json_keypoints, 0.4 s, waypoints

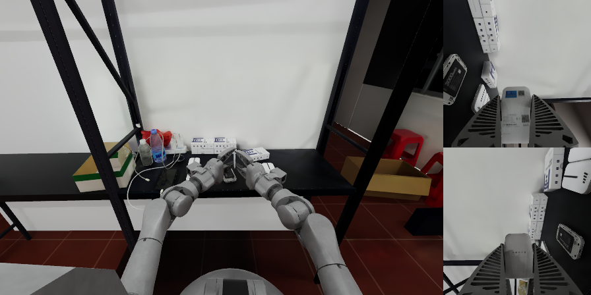R 432 -10 150, 88 47 0, 0 0 -100, 58. L 455 12 150, 84 -55 1, -2 0 100, 63. Base. Camera -241 27 557, 89 4 -46, 5 -100 -1
{"right": {"points": [326.8, -66.9, 150.1, 432.4, -9.9, 188.9, 432.4, -10.0, 111.0]}, "left": {"points": [354.5, 78.4, 148.9, 454.0, 12.3, 191.8, 455.4, 12.5, 109.0]}, "base": [0.0, 0.0, 0.000]}

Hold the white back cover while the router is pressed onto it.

{"right": {"points": [326.9, -67.1, 149.9, 432.6, -10.1, 197.4, 432.5, -10.2, 101.9]}, "left": {"points": [354.4, 78.4, 149.1, 454.1, 12.5, 188.6, 455.3, 12.4, 113.0]}, "base": [0.3, -0.1, 0.001]}
